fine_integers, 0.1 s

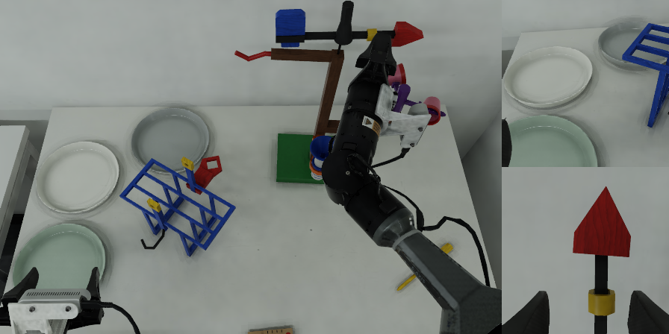R 475 -189 407, 95 -31 7, 5 -6 -100, 43. L 191 301 208, 93 4 -36, 2 -100 -6, 88. Camera -12 5 912, 50 0 -87, 0 -100 0
47514,-18945,40736,-10402,13640,-15077,4303,19087,30100,20770,-25389,349,-17423,8808

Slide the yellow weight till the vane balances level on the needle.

48415,-17991,40041,-10884,13347,-14834,4434,19082,30127,20751,-25393,363,-17410,8842
